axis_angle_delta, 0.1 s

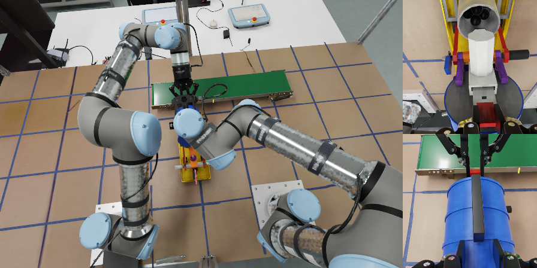R 355 13 284, 45 0 -89, 1 -100 0, 34. L 487 16 236, -68 -2 -74, 2 -100 1, 20. Camera -36 -11 1019, 42 -3 -91, -11 -99 -2

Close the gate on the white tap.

right position: 0.0 0.0 0.0; gripper: 3.4
left position: -0.2 0.0 -0.9; gripper: 0.0
